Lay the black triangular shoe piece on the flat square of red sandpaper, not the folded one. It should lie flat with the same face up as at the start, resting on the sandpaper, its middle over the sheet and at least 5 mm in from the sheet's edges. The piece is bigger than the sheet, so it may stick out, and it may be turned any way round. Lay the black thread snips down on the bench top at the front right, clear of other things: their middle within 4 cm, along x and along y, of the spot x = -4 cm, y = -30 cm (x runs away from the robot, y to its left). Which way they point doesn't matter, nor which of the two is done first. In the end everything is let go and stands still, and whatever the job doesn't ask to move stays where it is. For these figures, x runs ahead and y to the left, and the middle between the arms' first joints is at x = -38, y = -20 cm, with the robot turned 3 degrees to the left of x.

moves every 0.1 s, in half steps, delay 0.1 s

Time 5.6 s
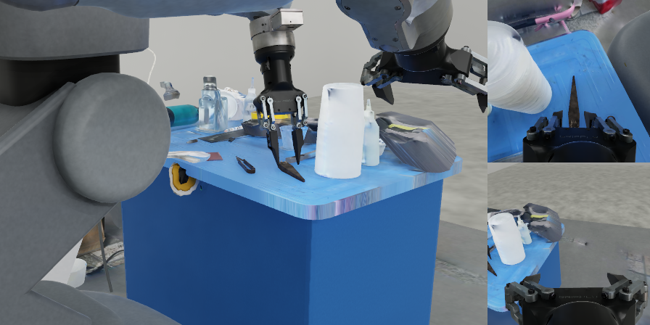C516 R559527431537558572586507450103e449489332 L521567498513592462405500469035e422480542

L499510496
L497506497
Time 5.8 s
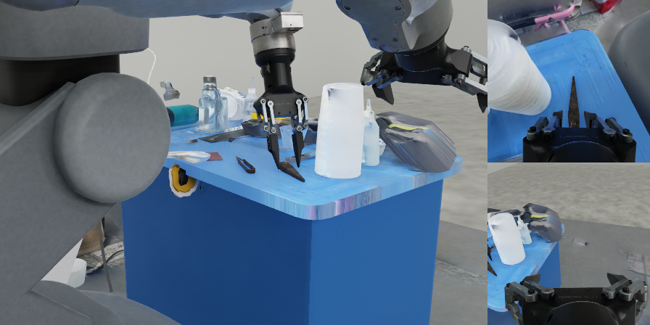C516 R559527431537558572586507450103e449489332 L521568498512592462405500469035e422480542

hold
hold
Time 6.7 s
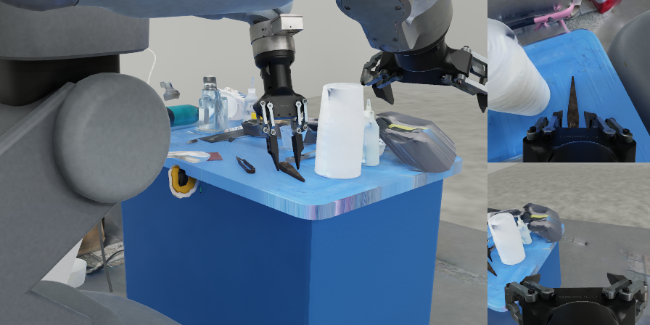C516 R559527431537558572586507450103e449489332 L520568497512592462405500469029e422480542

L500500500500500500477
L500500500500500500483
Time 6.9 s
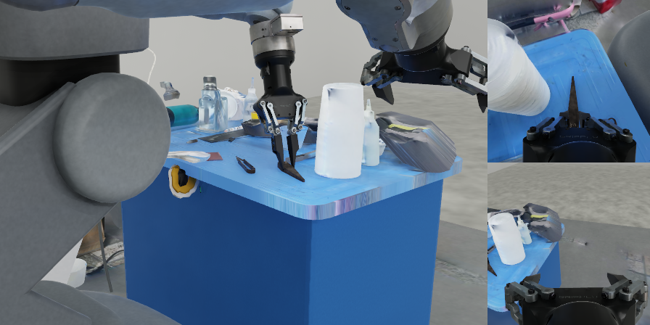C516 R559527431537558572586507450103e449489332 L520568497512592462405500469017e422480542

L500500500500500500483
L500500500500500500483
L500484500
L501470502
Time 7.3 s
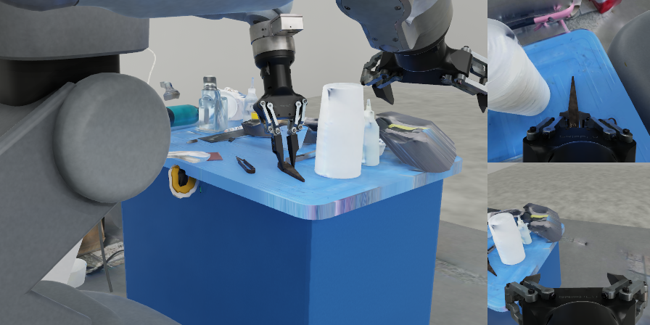C516 R559527431537558572586507450103e449489332 L520568497512592462405500469017e422480542

L504444502
L504428502
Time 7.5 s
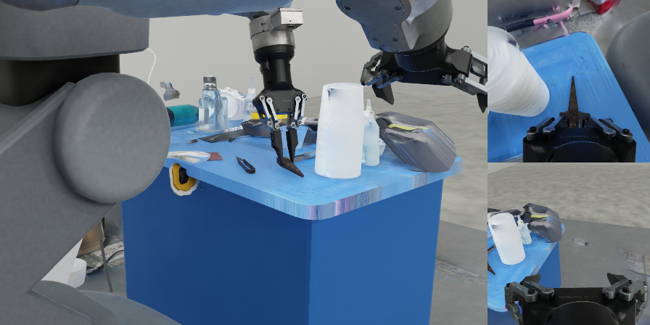C516 R559527431537558572586507450103e449489332 L520565497512592462405499469017e422479543

L507450502
L504482502
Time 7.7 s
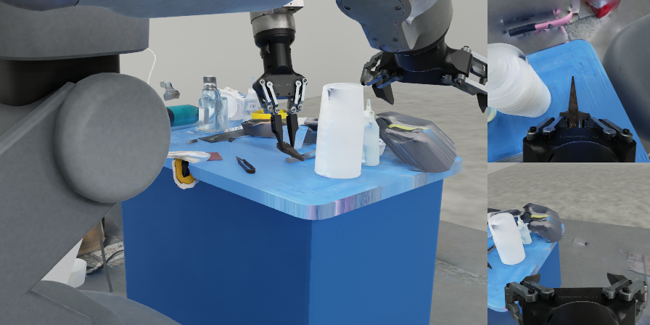C516 R559527431537558572586507450103e449489332 L520558497512592462405500469017e422477544

hold
hold
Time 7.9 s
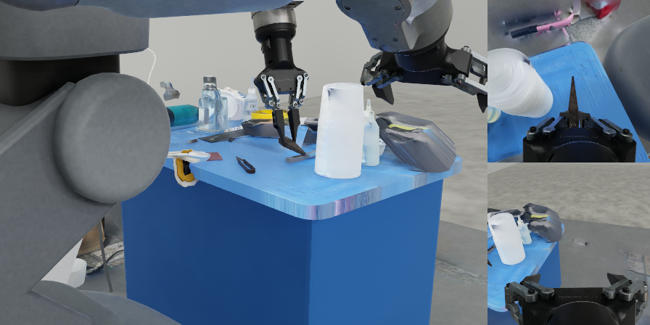C516 R559527431537558572586507450103e449489332 L521557497513592462405500469017e421476544

L477488519500496500490
L454480536500492500490
L466484528
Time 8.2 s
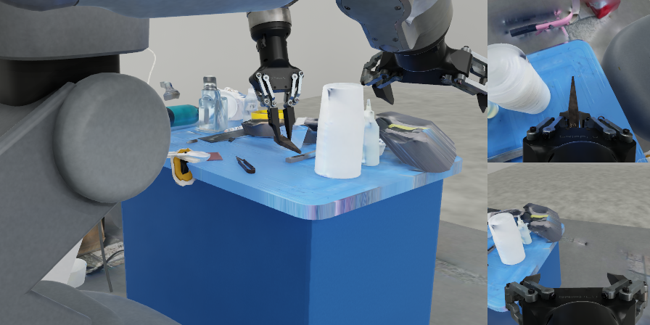C516 R559527431537558572586507450103e449489332 L517556500513592462406500467017e418475545

L467488523499494498490
L455490533499492498490
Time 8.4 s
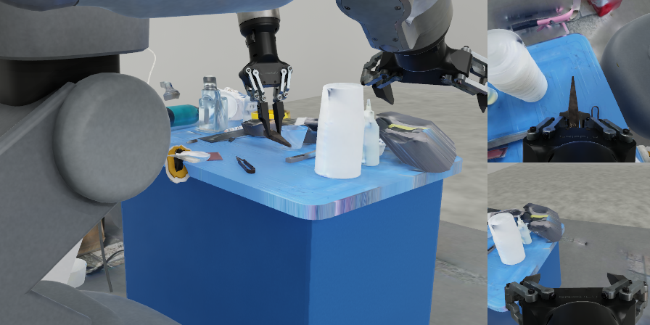C516 R559527431537558572586507450103e449489332 L514555503514592463406500465017e413474547

L449492545500490500490e435474513
L450492540500490500490e438474510
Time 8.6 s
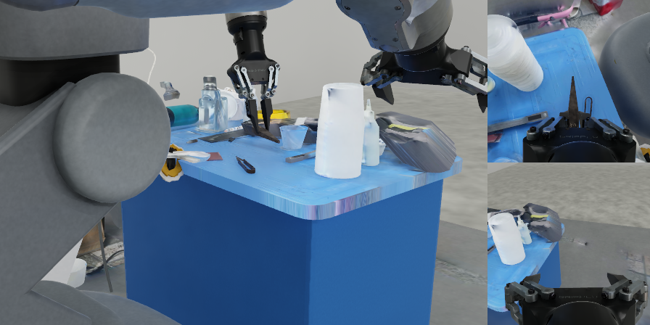C516 R559527431537558572586507450103e449489332 L508554507515592463408500462017e406472548

L445496544502490499490
L448498541500488500490
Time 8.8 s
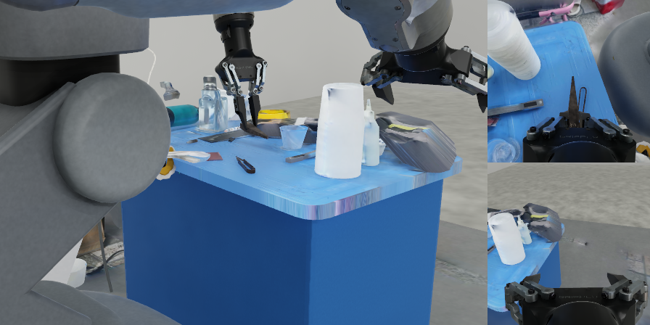C516 R559527431537558572586507450103e449489332 L503554512517592464409500458017e400470549

L449502538500488500490
L448506541500490500490
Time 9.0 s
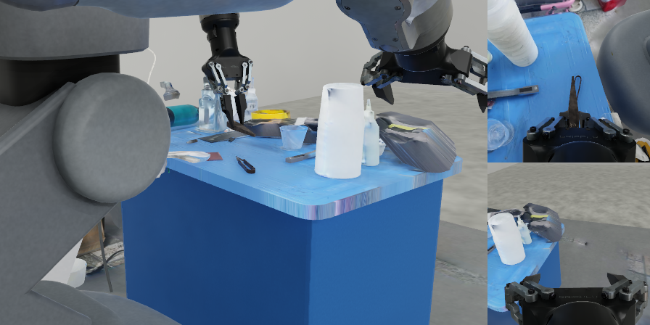C516 R559527431537558572586507450103e449489332 L497554516518592465411500454017e393468549

L449508538500490500490
L456516537499490498490
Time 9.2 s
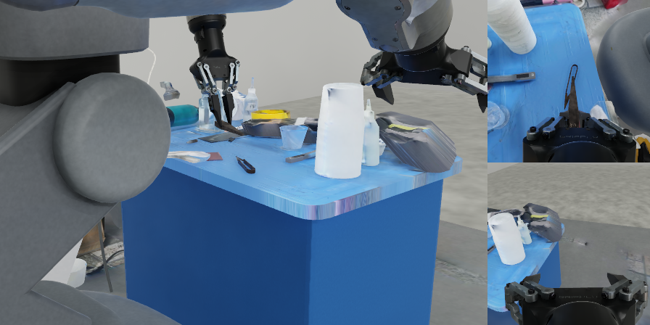C516 R559527431537558572586507450103e449489332 L492555521519592465413500451017e387467548

L461522531499492498490
L470522523500494500490
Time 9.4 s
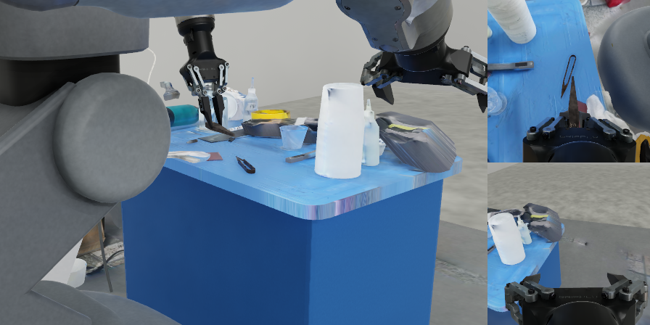C516 R559527431537558572586507450103e449489332 L487556524521591466414501449017e382466547

L480524514500496500490
L488528510
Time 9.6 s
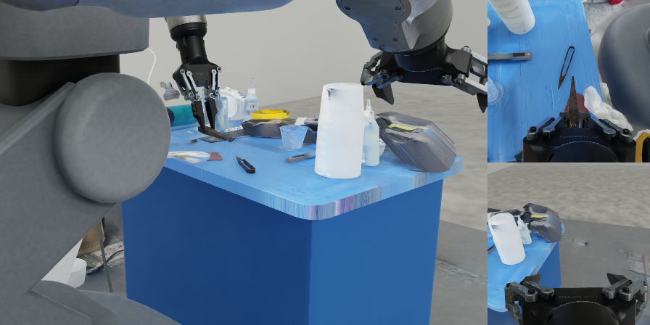C516 R559527431537558572586507450103e449489332 L485559526522591466415501447017e379466546

L489528509501496502490
L494516505
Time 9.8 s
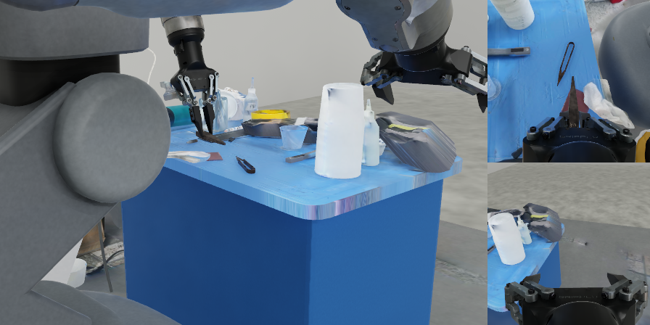C516 R559527431537558572586507450103e449489332 L484561527522591466416501446017e378467546

L497512503
L498514504
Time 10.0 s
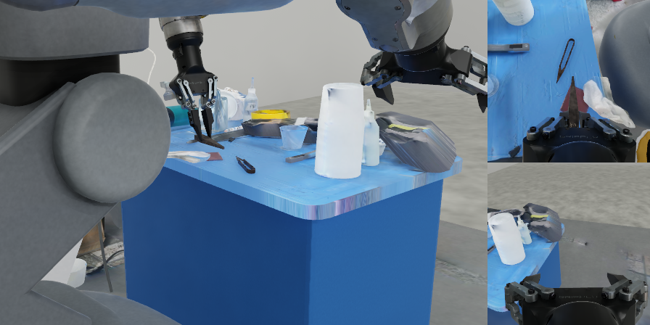C516 R559527431537558572586507450103e449489332 L483563527522592467416501446017e378467546

L498516501
L500514500
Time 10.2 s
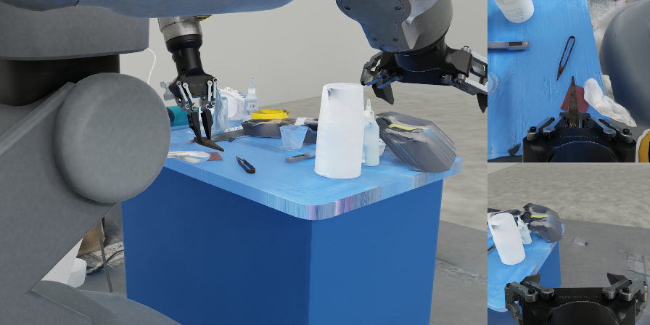C516 R559527431537558572586507450103e449489332 L483564527522592467416501445017e378467546

L502514499
L502514499
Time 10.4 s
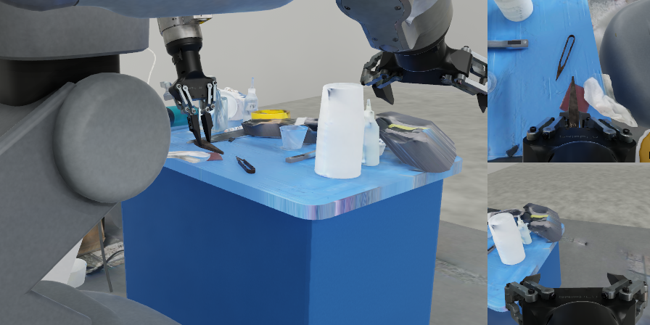C516 R559527431537558572586507450103e449489332 L483565527522592467416501445017e378468545

L502514499
L500508500
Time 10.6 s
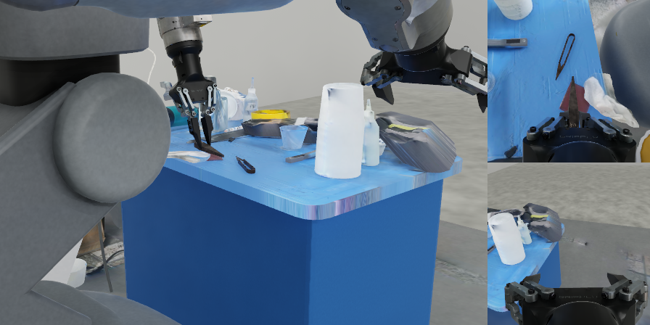C516 R559527431537558572586507450103e449489332 L483567527522592467416501445017e378468545

L500504500
hold
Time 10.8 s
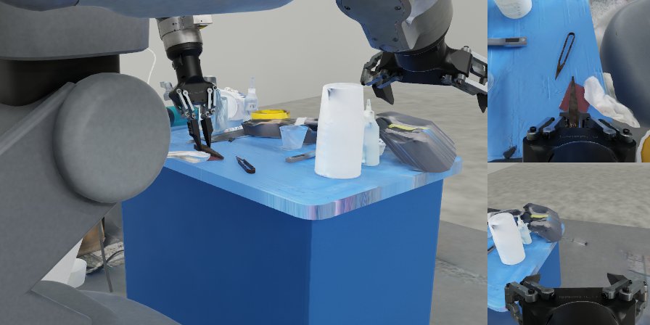C516 R559527431537558572586507450103e449489332 L483567527522592467416501445017e379469545

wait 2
L501500502500500500518
L501498502500500500518
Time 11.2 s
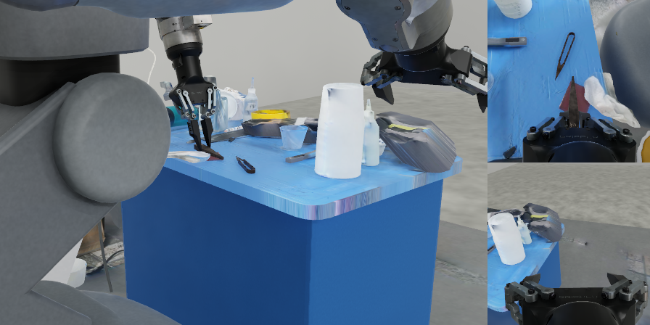C516 R559527431537558572586507450103e449489332 L483567527522592467416501445018e379469545

L500496500500500500515
L500496500500500500505
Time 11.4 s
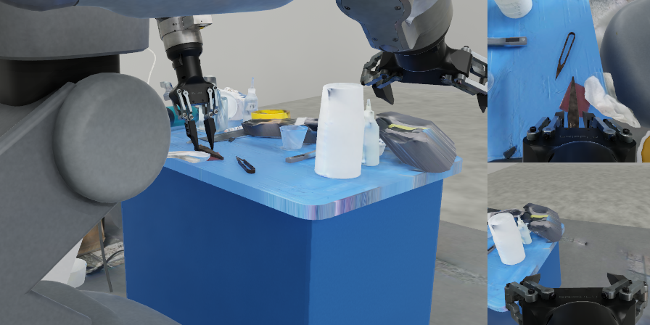C516 R559527431537558572586507450103e449489332 L483567527522592467416501445031e379469545

L497482505
L493470511
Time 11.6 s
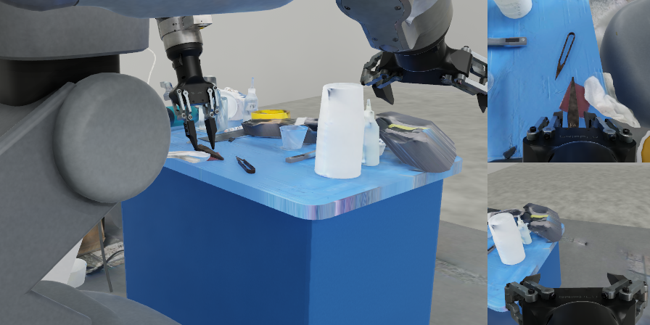C516 R559527431537558572586507450103e449489332 L482567527522592467416500446034e378468545

L492446522
L488428526
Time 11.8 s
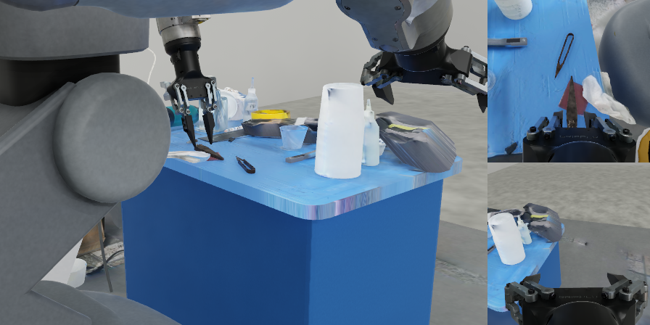C516 R559527431537558572586507450103e449489332 L481564528521592467416500446034e377467545

L496450519
L504482507
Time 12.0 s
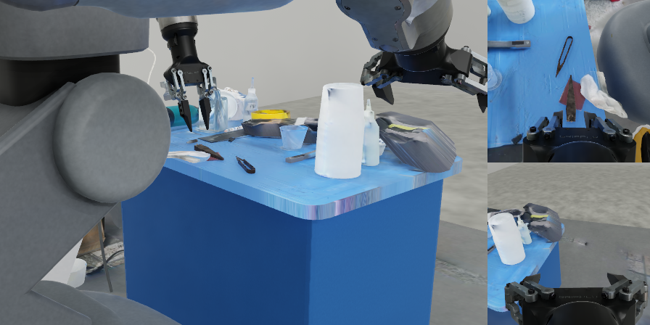C516 R559527431537558572586507450103e449489332 L480557531522592467416500445034e375464546

L500496497
hold
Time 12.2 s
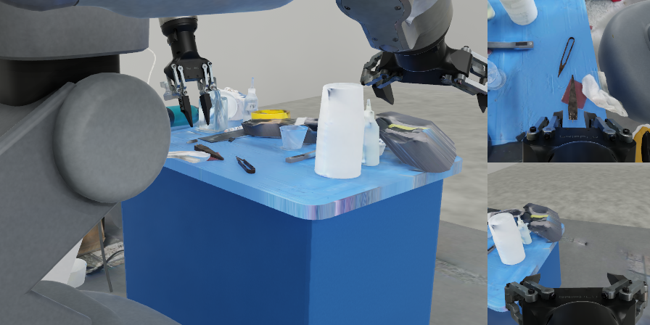C516 R559527431537558572586507450103e449489332 L480556531522592467416501445034e375464546

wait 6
L512504487501506502500e519506504
L545512451505518506500e568522516
L581518410512532508500e625534520
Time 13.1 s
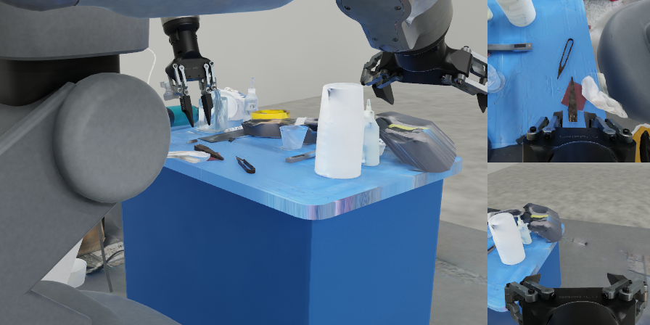C516 R559527431537558572586507450103e449489332 L482557529520593468414500448034e379465547

L597514392518538509500e655532516
L586506401519536507500e649520505
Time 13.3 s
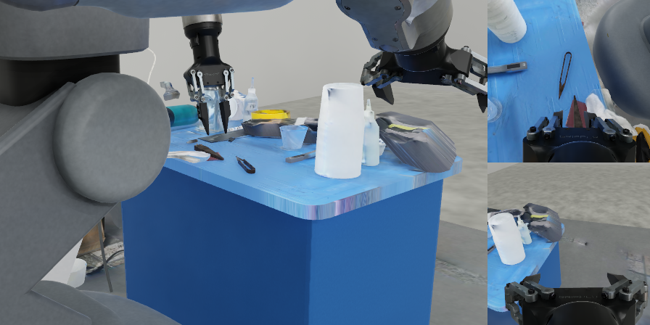C516 R559527431537558572586507450103e449489332 L491559519513595471409500459034e392468548

L559500434514524504500e601508498
L523502475506510500500e541502499
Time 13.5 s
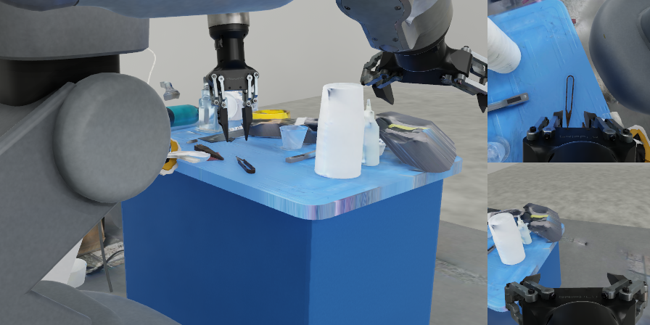C516 R559527431537558572586507450103e449489332 L500559509508597476405500470034e405470549

L503504500
L498502504
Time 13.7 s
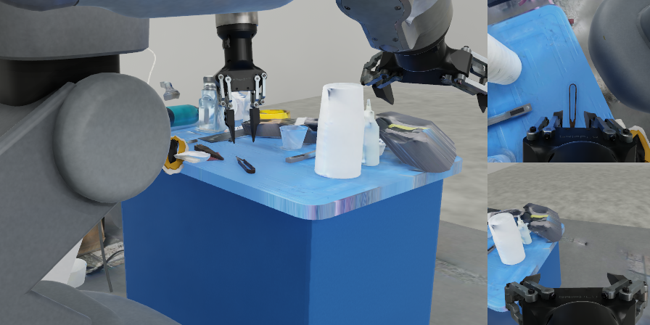C516 R559527431537558572586507450103e449489332 L501559507507597477404500473034e409470549

L501502502
hold
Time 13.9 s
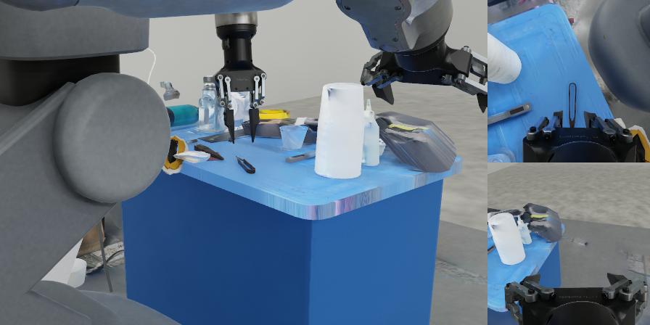C516 R559527431537558572586507450103e449489332 L501559507507597477404500473034e409470549

hold
L502516496
L502528493500502500500
L499532490
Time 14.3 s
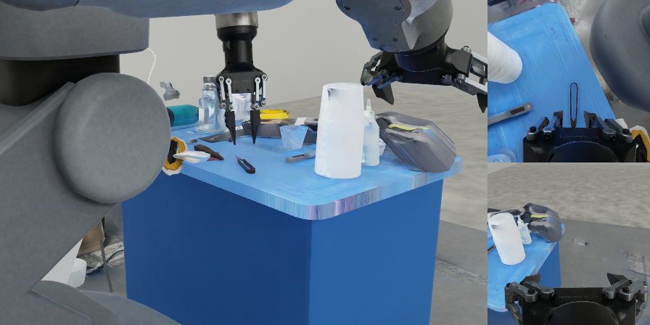C516 R559527431537558572586507450103e449489332 L502560507507597477404501473034e409470548

L500518494
L500514494e510492502
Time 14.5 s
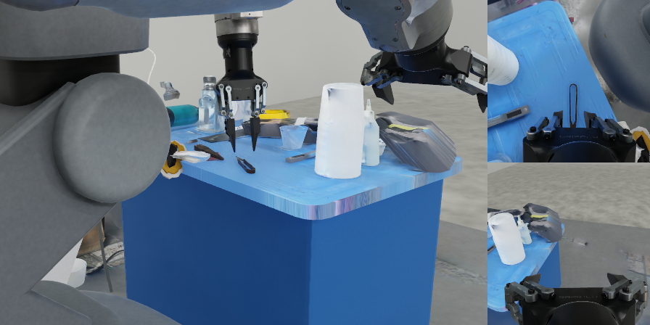C516 R559527431537558572586507450103e449489332 L502563506507597477404500473034e410471548

L502516496e513490502
L500516500
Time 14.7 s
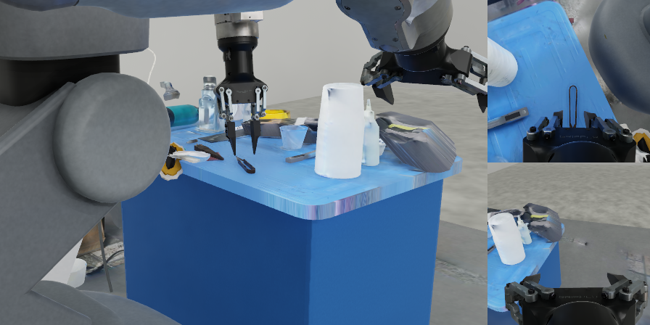C516 R559527431537558572586507450103e449489332 L502564505507597477404500473034e410471548

L502514499
L500508497
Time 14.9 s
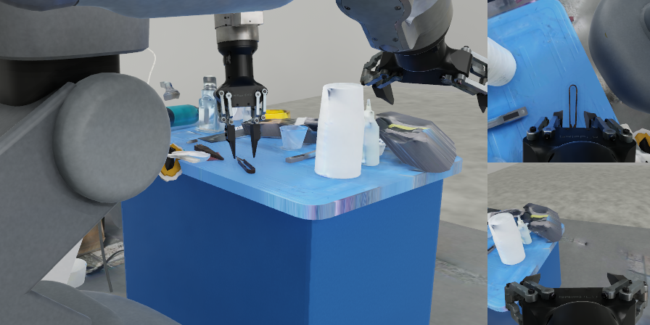C516 R559527431537558572586507450103e449489332 L502565505507597477404500473034e411471548

L499510496
L500512497
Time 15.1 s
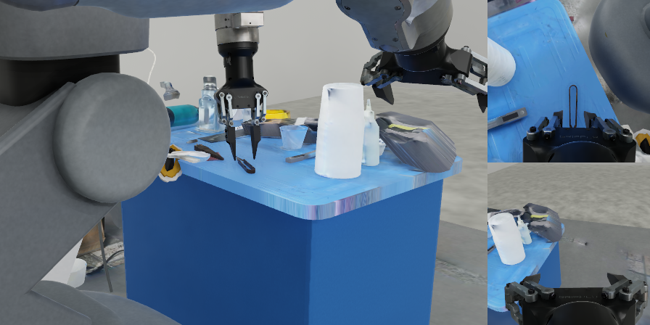C516 R559527431537558572586507450103e449489332 L502566505507597477404500473034e411471548

L500516497
L500512497
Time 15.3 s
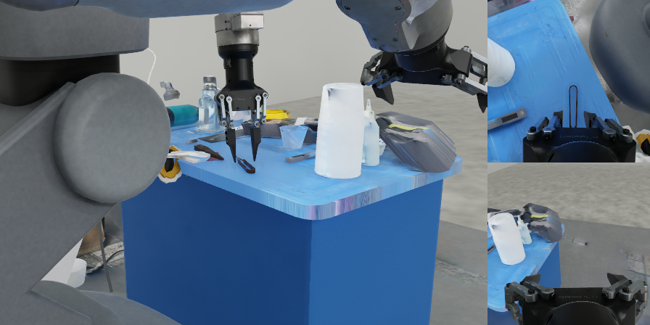C516 R559527431537558572586507450103e449489332 L502567505507597477404500473034e411471548

L500506497
hold
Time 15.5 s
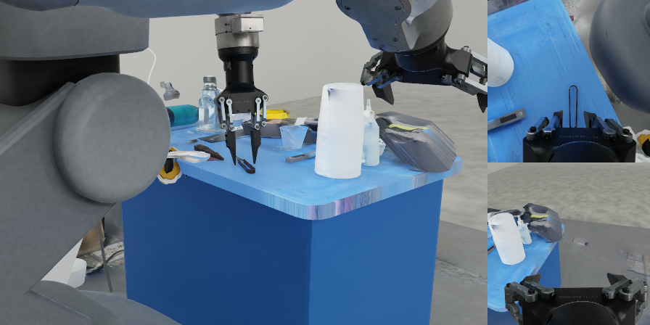C516 R559527431537558572586507450103e449489332 L502568505507597477404500473034e411472548

hold
hold
L500502500500502500465
